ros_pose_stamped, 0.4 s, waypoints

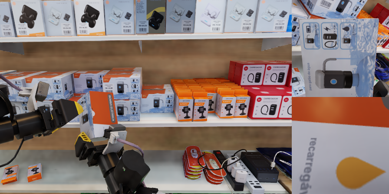R 202 -13 313, 73 51 46, 65 -72 -23, 80. L 164 43 393, 75 -65 -6, -54 -67 51, 93. Camera -321 -173 577, 96 1 -26, 1 -100 0
right_pose: {position: {x: 0.2016, y: -0.0128, z: 0.3126}, orientation: {x: -0.514, y: -0.089, z: -0.773, w: 0.361}}
right_gripper: {position: 0.0800}
left_pose: {position: {x: 0.1643, y: 0.0426, z: 0.3925}, orientation: {x: 0.723, y: -0.065, z: 0.557, w: 0.402}}
left_gripper: {position: 0.0928}

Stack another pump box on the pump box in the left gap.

right_pose: {position: {x: 0.2018, y: -0.0131, z: 0.3127}, orientation: {x: -0.514, y: -0.089, z: -0.773, w: 0.360}}
right_gripper: {position: 0.0397}
left_pose: {position: {x: 0.2016, y: 0.0144, z: 0.3901}, orientation: {x: 0.727, y: -0.072, z: 0.551, w: 0.403}}
left_gripper: {position: 0.0940}
